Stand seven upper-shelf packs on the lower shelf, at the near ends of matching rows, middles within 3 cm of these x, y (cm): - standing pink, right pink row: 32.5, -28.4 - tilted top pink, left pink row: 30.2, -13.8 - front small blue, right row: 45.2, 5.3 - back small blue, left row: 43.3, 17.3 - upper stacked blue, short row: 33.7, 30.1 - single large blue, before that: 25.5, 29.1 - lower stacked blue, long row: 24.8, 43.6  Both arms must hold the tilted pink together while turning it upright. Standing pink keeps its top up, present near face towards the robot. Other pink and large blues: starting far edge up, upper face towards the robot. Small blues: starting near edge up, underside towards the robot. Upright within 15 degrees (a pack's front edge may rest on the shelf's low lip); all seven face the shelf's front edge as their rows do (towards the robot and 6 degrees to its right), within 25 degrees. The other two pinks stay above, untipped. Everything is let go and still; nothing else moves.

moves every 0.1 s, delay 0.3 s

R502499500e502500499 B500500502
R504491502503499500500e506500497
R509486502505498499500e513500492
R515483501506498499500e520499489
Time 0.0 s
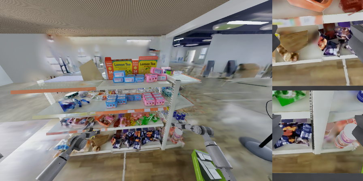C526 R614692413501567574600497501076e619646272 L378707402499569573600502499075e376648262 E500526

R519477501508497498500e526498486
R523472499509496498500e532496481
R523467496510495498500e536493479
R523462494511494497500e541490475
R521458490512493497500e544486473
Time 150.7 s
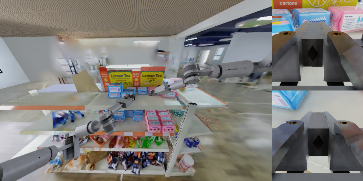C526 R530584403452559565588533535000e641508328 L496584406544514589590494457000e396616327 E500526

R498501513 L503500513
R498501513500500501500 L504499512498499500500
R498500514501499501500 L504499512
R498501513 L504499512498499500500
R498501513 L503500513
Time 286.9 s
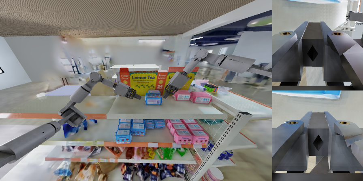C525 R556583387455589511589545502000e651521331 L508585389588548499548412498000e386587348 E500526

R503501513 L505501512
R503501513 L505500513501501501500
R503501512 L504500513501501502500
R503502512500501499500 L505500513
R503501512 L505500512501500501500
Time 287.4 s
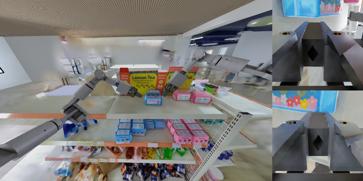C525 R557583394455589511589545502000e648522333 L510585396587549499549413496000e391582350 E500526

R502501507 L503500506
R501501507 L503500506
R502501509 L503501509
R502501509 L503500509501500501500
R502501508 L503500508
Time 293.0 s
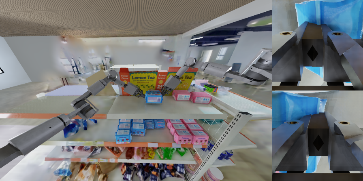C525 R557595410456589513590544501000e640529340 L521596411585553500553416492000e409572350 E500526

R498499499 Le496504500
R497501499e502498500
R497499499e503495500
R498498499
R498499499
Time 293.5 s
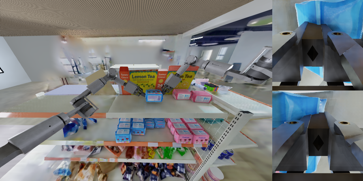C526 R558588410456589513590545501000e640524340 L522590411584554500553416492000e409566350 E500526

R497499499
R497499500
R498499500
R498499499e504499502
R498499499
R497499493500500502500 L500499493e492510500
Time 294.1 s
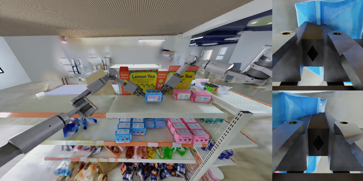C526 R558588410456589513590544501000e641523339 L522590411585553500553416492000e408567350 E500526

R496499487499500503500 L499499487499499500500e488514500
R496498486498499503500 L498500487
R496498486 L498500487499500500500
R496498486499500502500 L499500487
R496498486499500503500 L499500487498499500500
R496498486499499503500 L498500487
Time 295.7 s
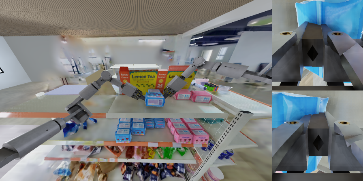C526 R555587390447584507584554500000e655524333 L519588391584555498555416498000e397578349 E500526

R496497486499500502500 L499499487
R495497485499500503500 L498500486498500500500
R496497485498499503500 L498500486
R496497486498499503500 L499500487498500501500
R495498486499500503500 L499499486
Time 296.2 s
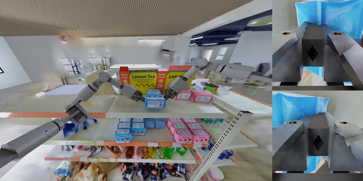C526 R554587383444583505583556499000e659524330 L518587383583556498556417500000e394580349 E500526

R496497486499500503500 L499499486
R496497486499500503500 L499499486498500500500
R496497486499500503500 L499499487
R496497486498500503500 L499499487
R496497486498500503500 L499499486499499500500
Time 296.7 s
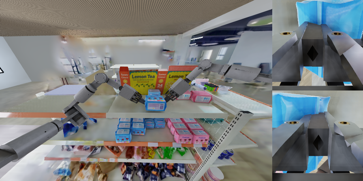C526 R552587376441580503580559498000e663525327 L517587376582557496557418502000e392581349 E500526

R495498486499499503500 L499499486498499501500
R495497486499500503500 L499499487
R496497486498500503500 L499499487
R496497486498500503500 L499499486499500500500
R496497486499500503500 L499499486498500500500
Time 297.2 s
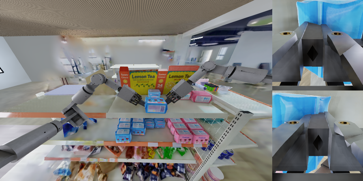C526 R551586369438578501578562497000e667526324 L516586369581558496558419504000e391582348 E500526

R496497486499500503500 L499499487
R496497486498500503500 L499500487498500500500
R495497486498500503500 L499500486
R495497486499500503500 L499499487499500501500
R495499486499500503500 L499501487
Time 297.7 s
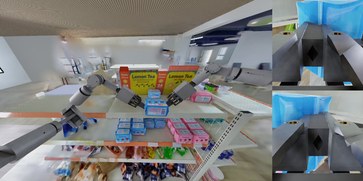C526 R550586361435576499576565496000e670527322 L515585361581558494558419506000e389583348 E500526

R495501487498500503500 L499503487498499500500
R495501487498500503500 L499504486
R495501487498500504500 L498504487498500501500
R495502487498500504500 L498504487
R495502487498500503500 L499504487498500500500
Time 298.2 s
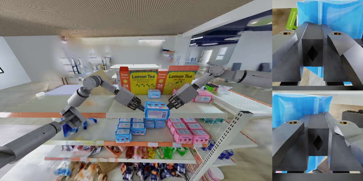C526 R549587354432573497573568495000e673528319 L513586354581559493559420508000e388585347 E500526

R495501487498501503500 L499504487
R495501487499501504500 L499504487499500501500
R495505490499500504500 L498507491
R495509494498500503500 L498510494498500500500
R495510494498501503500 L499512494
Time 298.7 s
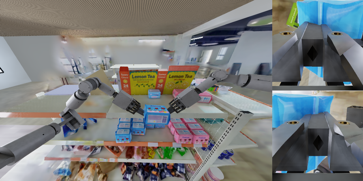C526 R547590347428569495569572493000e676530316 L512589346579560491561421510000e387587346 E500526

R495509494498501503500 L499512493499500501500
R495509494498501503500 L499512494
R495510494499500503500 L499512494498500501500
R495510494498500503500 L499512494
R495509495498501503500 L499511494
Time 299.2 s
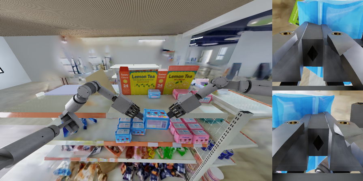C526 R546596344425566494567574491000e678533315 L511594343578561490562422511000e386590345 E500526

R495510496499501503500 L499511496499500500500
R495511496499501503500 L498512496
R495511496498501503500 L498513496498500501500
R495510497498501503500 L499513496
R496511497498501503500 L499513496
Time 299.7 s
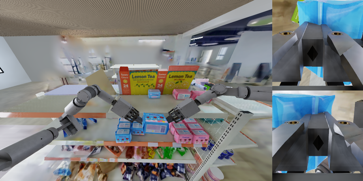C526 R545603341423563493564576489000e679536315 L509601341578562489563423512000e384594343 E500526

R496511496499501503500 L499512496499500500500
R495510497499501503500e499502502 L499512496
R496511498e498503503 L499513497499500501500
R495511498499501502500 L499513498
R496511498 L499513498e501511494
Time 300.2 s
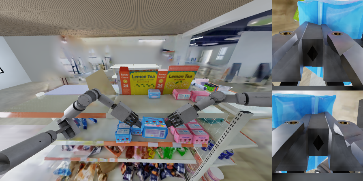C526 R543610339420560493560579488000e680540315 L508607339577563488564425514000e382599340 E500526

R496512498500501503500 L499513497500500501500e501512493
R496512498500500503500 L499513497
R496512498499501502500 L499513497
R496511498499501502500 L499513497
R496511498499501503500 L499513498500500501500
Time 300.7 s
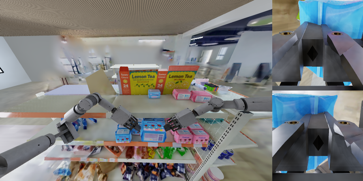C526 R542617338418557493557581488000e680543316 L507615337575565487566426514000e381603337 E500526

R496512500502501502500 L499513500502500501500
R497512502503501502500 L500513502504500500500
R497512503504500502500 L500513503504500500500
R497513503504500501500 L500513504504500501500
R497512503504500501500 L500513503504500501500
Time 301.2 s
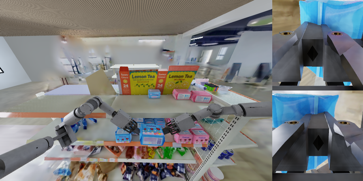C526 R541624338416554496555583491000e680548317 L506622337574566489567427512000e380607335 E500526

R497512503504501502500 L500513503505500500500
R497512502504501502500 L500513503505500500500e500511491
R498513502503500501500 L500512502504500501500e501511492
R498512504504500501500 L500512503505500501500
R497511505506500501500 L500512506507500500500
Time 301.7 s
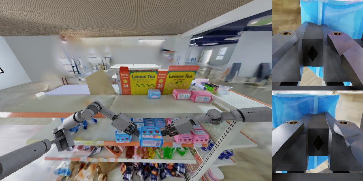C526 R540631340415553501553585499000e680554317 L505630339573568495568427504000e378610332 E500526

R498512506507500501500 L500512507507500500500
R498512506507500501500 L500512506507500500500
R498512505506500501500 L500511506507500500500
R498512505507500501500 L500512506507499501500
R498512505507500501500 L501512505507499501500
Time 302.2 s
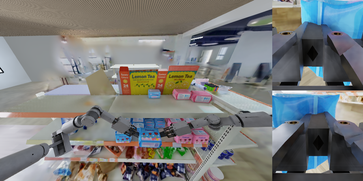C526 R539638343415551507552585510000e680562316 L504637343572569504569428495000e377615327 E500526

R498512505507500501500 L501512505507500500500e501512489
R499512505507500501500 L500512505508500500500e501513487
R499512505507500501500 L500512505508500501500
R498513505508501500500 L501512506509500502500
R499513504508501500500 L501512506509499502500
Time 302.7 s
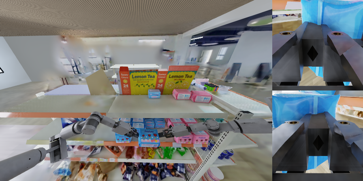C526 R539644347414549515551583523000e680571313 L504643346571569515571431485000e376619323 E500526

R499512504508500500500 L501512504509499502500
R499514504509500500500 L501512504510499502500
R499513504511500500500 L501512505511499503500
R499513504511500500500 L501513503511499503500e508516482
R499514503511501499500 L501511504512498503500e510518479
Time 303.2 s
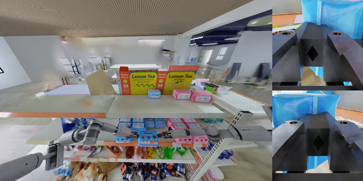C526 R539650350414546523552578536000e680580309 L503650349567569527574438475000e377623318 E500526

R499514502513501499500 L501513502513497504500
R499513502514501499500 L501512504515497505500
R499513502513501499500 L502512503514497505500
R499514502513501499500 L502512503514496504500
R499514502514501499500 L502512502515496504500
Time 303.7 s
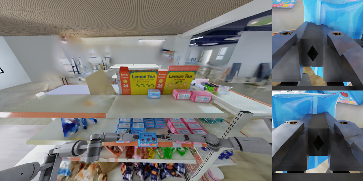C526 R539657353416541534554566553000e679596298 L503657352560565546580452464000e381630309 E500526

R500514501513502499500 L501511502514496504500
R500514502513502499500 L502512502514496504500
R500514502513501500500 L502512502514496503500e508512475
R501514502513502500500e458546430 L502512502514496503500e508510477
R501513502513503500500 L502513501515496503500
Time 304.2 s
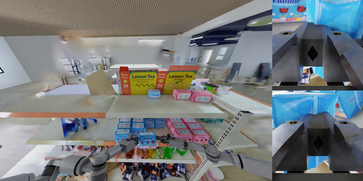C526 R538663356418533546557547568000e671617276 L503663354550554567586469461000e386636298 E500526

R499512503513502501500 L502512502516496503500
R498510503515502501500 L502509504517496502500
R498507506517502501500 L503507505519497501500
R499505507517501502500 L502505506519499501500
R499503507518501502500 L502503506520500501500
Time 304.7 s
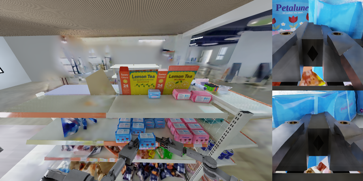C526 R539670358419519556559524577000e648636248 L503670356541534584591485461000e391640289 E500526

R498501508510501501500 L502501507513500500500
R498499508503500501500 L503500508506500500500
R499501507503500500500 L503500507
R499501507503500500500 L502500506502500500500
R499501506502500500500 L502500506503500499500e505497508
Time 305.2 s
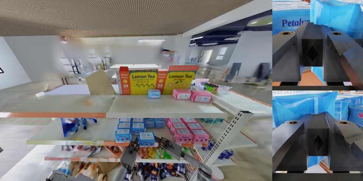C526 R539672362420505560560506580000e627643240 L503671361540511591592497461000e396640289 E500526

R499501505502500501500 L502500505e504497509
R499501504502500501500 L502500505502501500500
R499500504 L502501504
R499500504502499500500 L502500503502500500500
R498501503 L502500503
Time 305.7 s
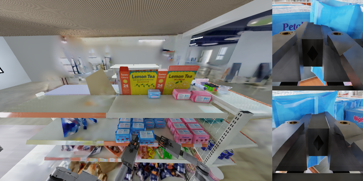C526 R539672365420502561561503580000e625644243 L503672364539507592592498461000e398639291 E500526

R498500503501500500500 L502500502
R499500502 L502500502501501499500
R499501502502500500500 L502500503
R499501502 L502501503501500500500
R499500502 L502500502502500500500
